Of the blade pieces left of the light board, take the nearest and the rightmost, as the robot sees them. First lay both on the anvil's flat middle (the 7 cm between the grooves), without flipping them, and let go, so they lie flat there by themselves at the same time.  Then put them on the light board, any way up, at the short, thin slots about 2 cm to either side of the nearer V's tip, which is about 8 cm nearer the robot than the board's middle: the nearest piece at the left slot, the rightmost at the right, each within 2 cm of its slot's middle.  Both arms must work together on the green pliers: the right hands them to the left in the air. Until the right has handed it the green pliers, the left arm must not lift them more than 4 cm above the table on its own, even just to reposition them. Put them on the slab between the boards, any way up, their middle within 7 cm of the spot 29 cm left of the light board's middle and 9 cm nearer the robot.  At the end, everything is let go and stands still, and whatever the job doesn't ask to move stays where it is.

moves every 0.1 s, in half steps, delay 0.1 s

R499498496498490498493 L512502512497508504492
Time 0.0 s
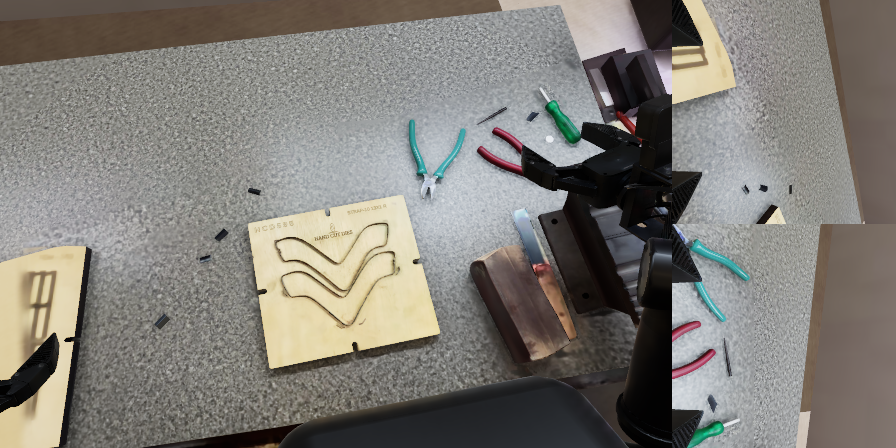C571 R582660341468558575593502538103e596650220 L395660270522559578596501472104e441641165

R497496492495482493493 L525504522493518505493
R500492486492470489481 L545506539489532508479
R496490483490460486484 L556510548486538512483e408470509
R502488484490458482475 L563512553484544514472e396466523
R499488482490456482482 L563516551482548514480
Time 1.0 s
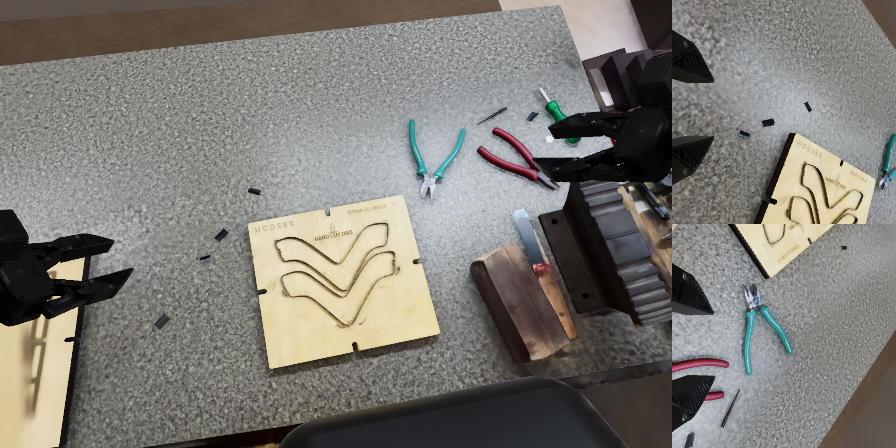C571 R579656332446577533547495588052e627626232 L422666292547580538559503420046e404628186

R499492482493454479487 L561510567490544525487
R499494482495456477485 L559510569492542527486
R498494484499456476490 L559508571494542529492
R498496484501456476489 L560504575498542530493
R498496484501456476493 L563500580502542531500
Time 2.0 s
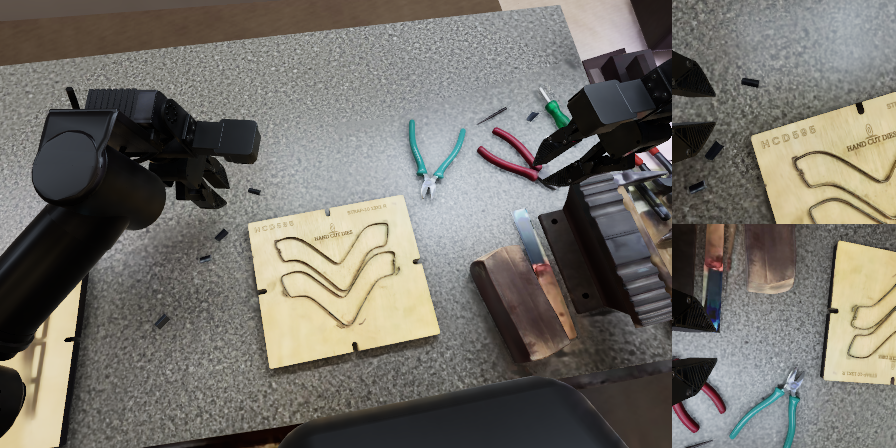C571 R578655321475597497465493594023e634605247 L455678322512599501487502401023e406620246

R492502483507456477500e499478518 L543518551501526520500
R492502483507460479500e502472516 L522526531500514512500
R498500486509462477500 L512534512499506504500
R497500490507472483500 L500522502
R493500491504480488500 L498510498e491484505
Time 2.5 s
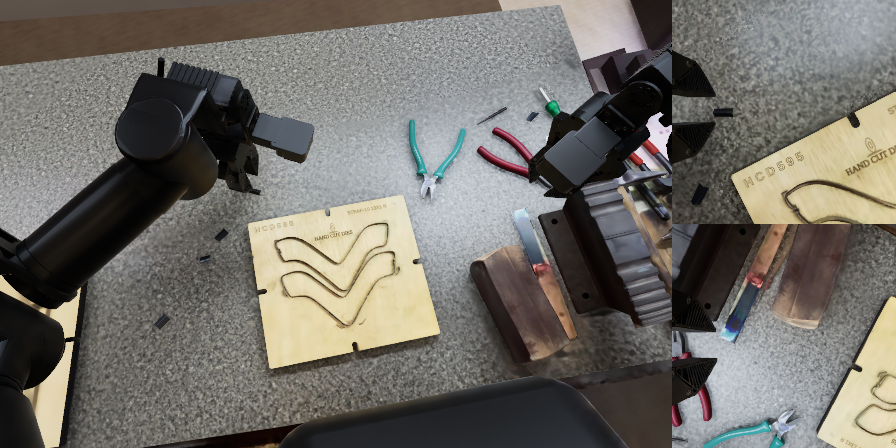C571 R578656317496600499434498575023e634602251 L462684331500600500472500404023e416617258

R497498495503490494500e503484507 Le491482505
R496498497e504482503 L493494505
R502498502 L499496504
R498500500
hold
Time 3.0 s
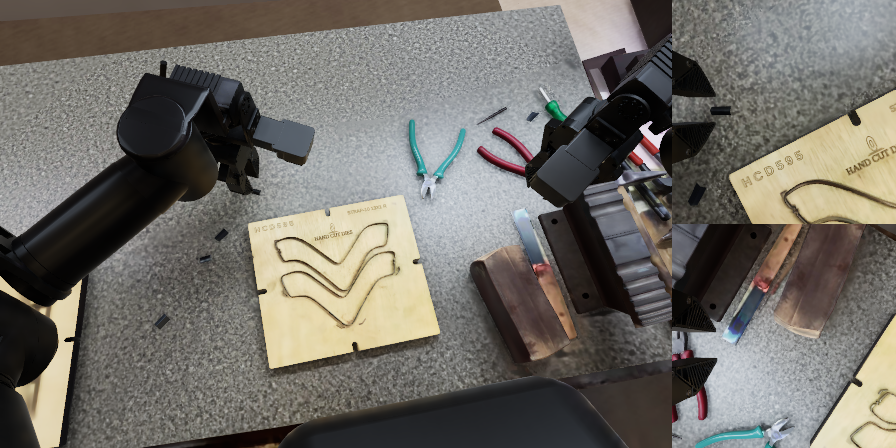C571 R577656316500600500429500570023e634600252 L462685330500600499471499404023e415615259

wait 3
L503516496502496500500
L505532495502494500500
L508542489
L503540492
L499530496
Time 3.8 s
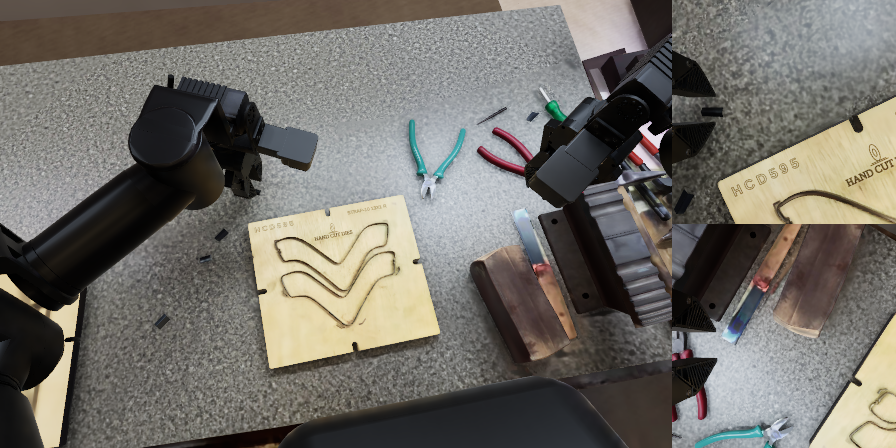C571 R577656316500600500429500570023e634600252 L463690330500600501474501403023e416617258

L499520496
L501514496e499492504
L501514496e497492504
L494508501
L494510499
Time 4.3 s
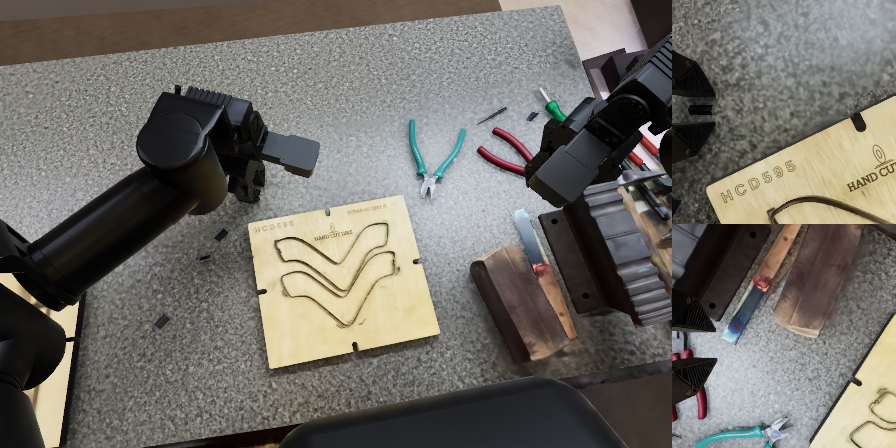C571 R577656316500600500429500570023e634600252 L464694330500600501474501404023e417617259

L496510497
L496508497
L494508497
L494508497
L496508497
L496508497
L496508497
L494508497
L494506497498498500483
L496504497498498500483
L496492497498500500488
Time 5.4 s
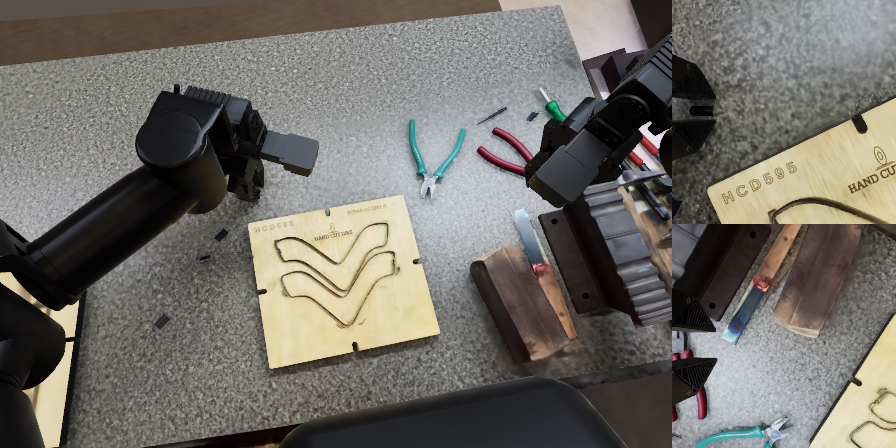C571 R577656316500600500429500570023e634600252 L463694330500600501474501403014e417617259

L497482495
L498466500
L500454502
L499468504
L497488504
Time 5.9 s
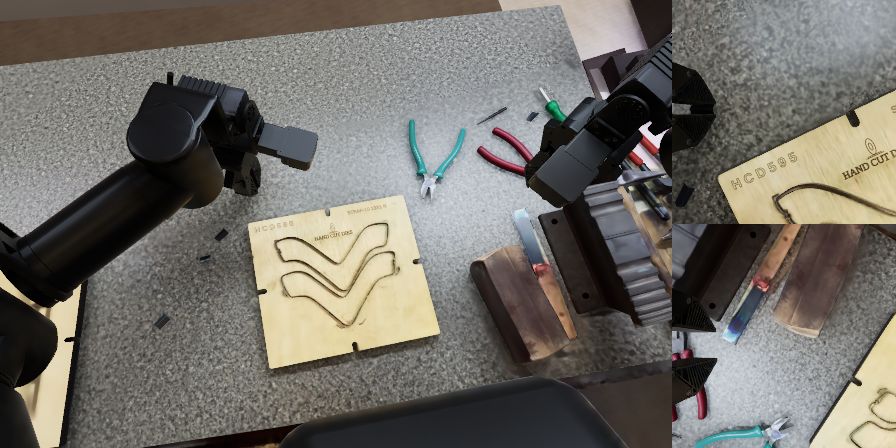C571 R577656316500600500429500570023e634600252 L463688329500600499474499404009e415615259

hold
hold
L502482498
L502466498500502500500
L515468496502516500500
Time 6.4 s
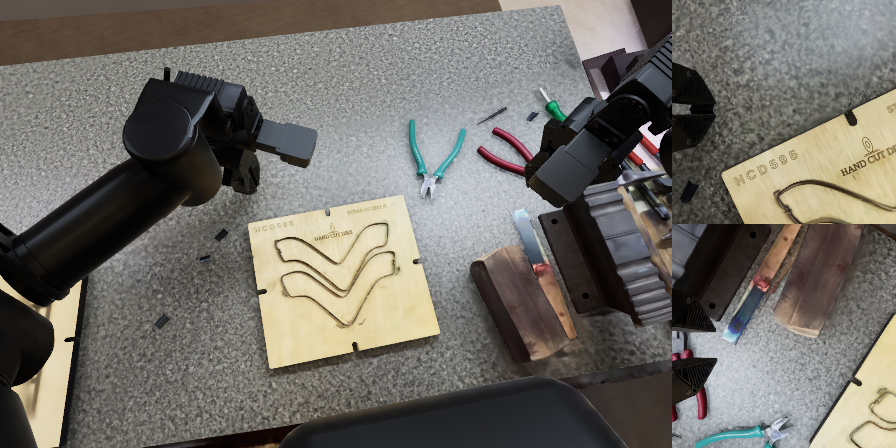C571 R577656316500600500429500570023e634600252 L463685329500600499474499404009e415614259

L526478488502526500500
L538488477500538500500
L544494474500546500500e495476509
L546496472500548500500e498476512
L542494476502550502500
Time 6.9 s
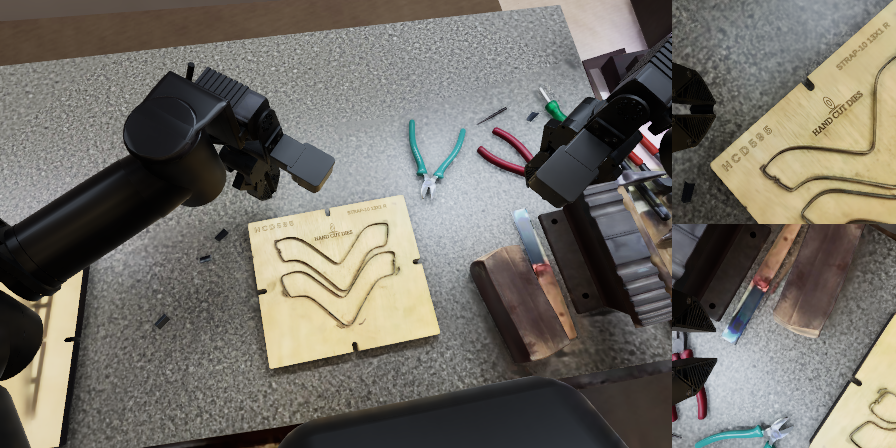C571 R577656316500600500429500570023e634600252 L472681324501600499445500416009e414611261

L546498476500550500500
L550500473500550500500
L548498475500548500500
L548498477500548500500
L548500477500548500500
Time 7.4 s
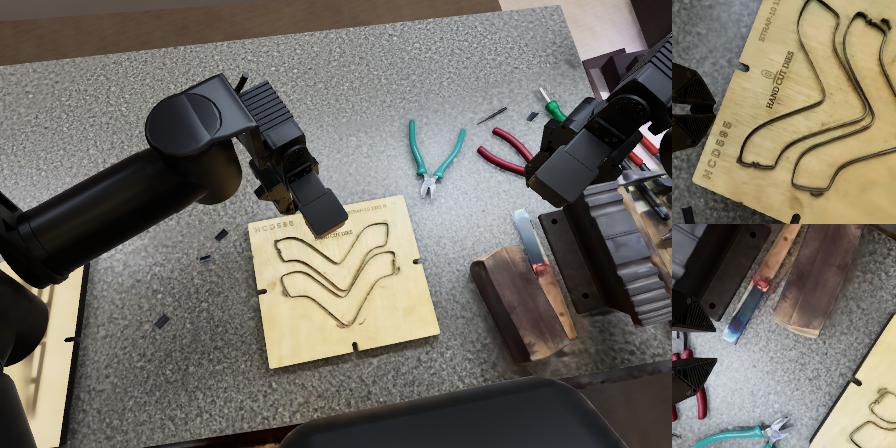C571 R577656316500600500429500570023e634600252 L484681317500600500414500449009e417608264

L548500477500548500500
L546500476500546500500e527482524
L544502478502544500500e529482524
L537504483502538500500
L535510485500532500500
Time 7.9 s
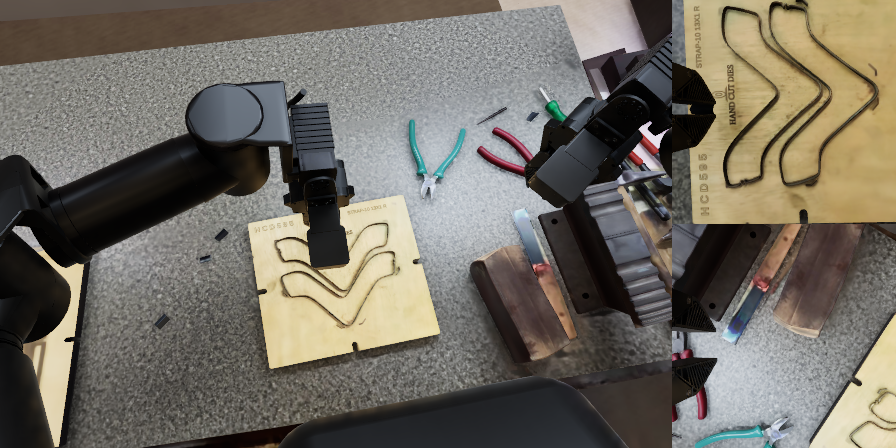C571 R577656316500600500429500570023e634600252 L496681310500600500401500489009e424606269

L520520491500518500500
L509530495500506500500
L500528498
L501522496
L500514498
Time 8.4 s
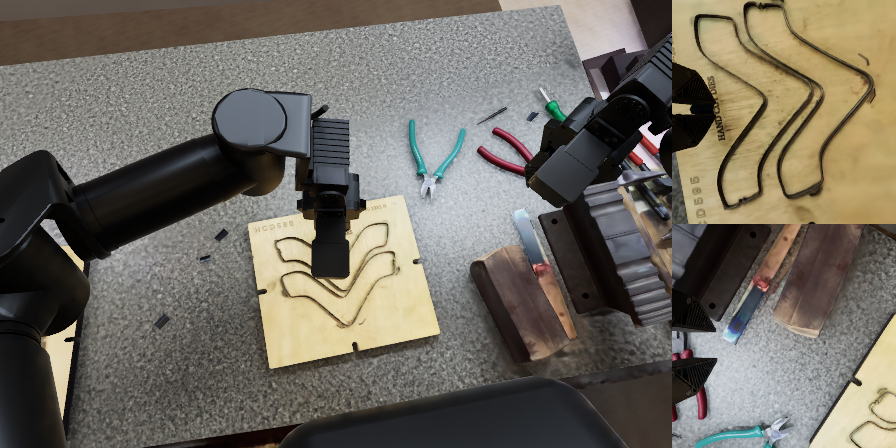C571 R577656316500600500429500570023e634600252 L499686309500600500400500500009e428606271

L501512496
L501508496500502502514
L501506496500502502514
L500504498500500500511
hold
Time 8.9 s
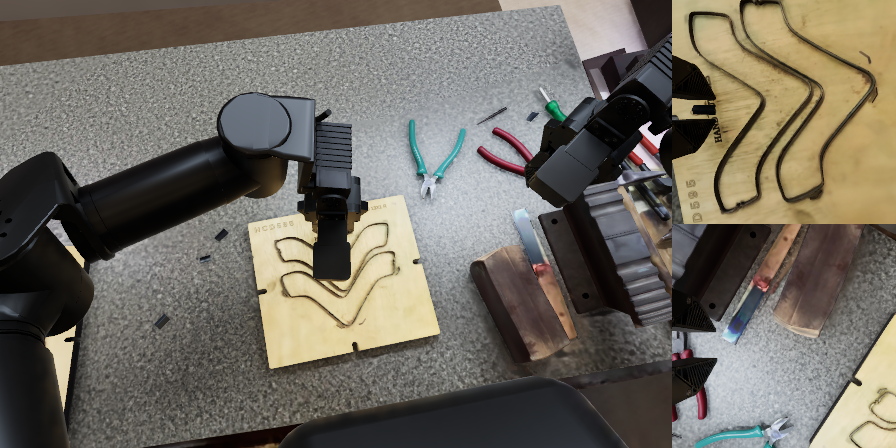C571 R577656316500600500429500570023e634600252 L500688309500600500400500501018e428607271

hold
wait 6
L500482500
L500466500
L488454498500496500500
Re504480503 L477452495500492500500
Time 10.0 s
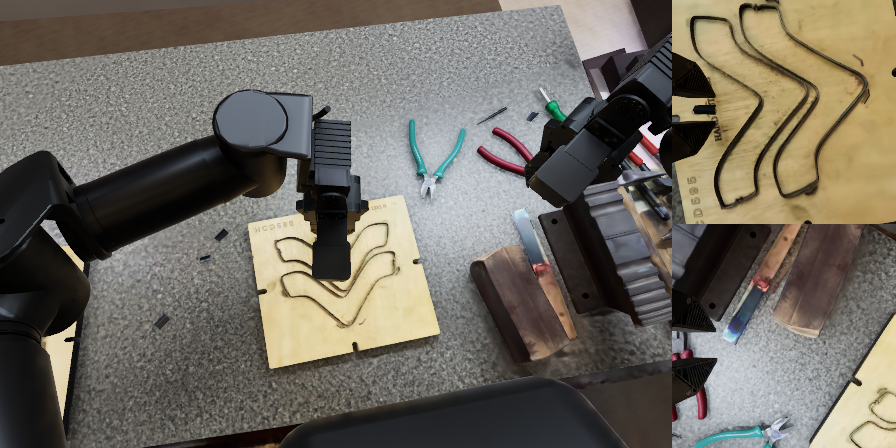C571 R577656316500600500429500570023e633600253 L499684308500600499400500500022e426606270

R476506499500492500500e496488516 L445466478502482500500
R454510497500486498500 L419480462502472500500
R412520492500476500500 L396496449500466500505
R389526488498468502500 L391504444498464500505
R373530484498464502500e438528566 L387506441498462500505
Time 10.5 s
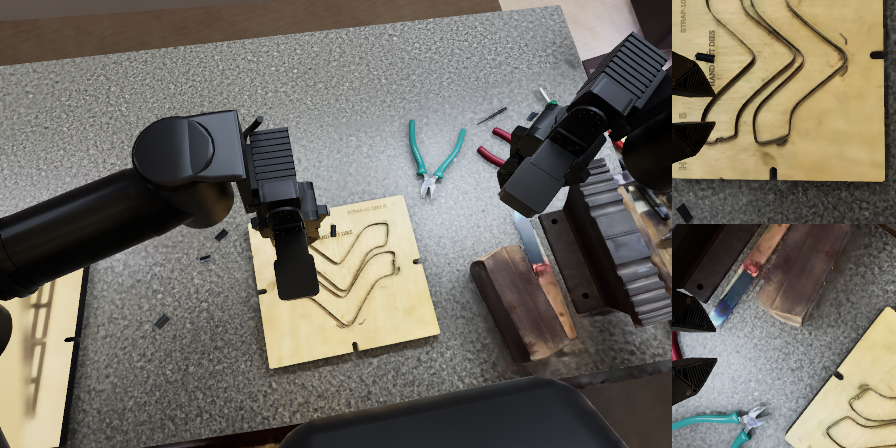C571 R568658316501600501423500564023e630601257 L485678301500600501402500482023e411604261

R373532486500464500500e432518567 L387504441500462502500
R374530488500464498500 L387504439500462502500
R372530488500464500500 L389504440498462500500
R372530488500464500500 L387504441498462502505
R373532486500464500500e405496559 L387502441498462502505
